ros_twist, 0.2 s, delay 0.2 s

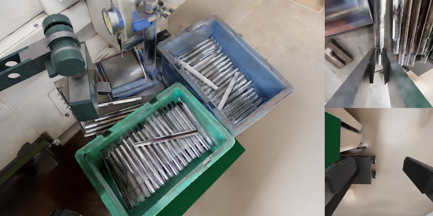R 426 -415 173, -1 1 -100, 3 -100 -1, 80. L 491 216 28, -1 1 -100, -77 -63 0, 11. Camera 289 -81 668, 39 19 -90, 46 -89 1

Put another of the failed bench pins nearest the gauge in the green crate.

right_twist: {linear: {x: 0.000, y: 0.000, z: 0.000}, angular: {x: 0.00, y: 0.00, z: 0.00}}
right_gripper: {position: 0.080}
left_twist: {linear: {x: -0.017, y: -0.105, z: 0.217}, angular: {x: -0.09, y: 0.02, z: 0.15}}
left_gripper: {position: 0.000}
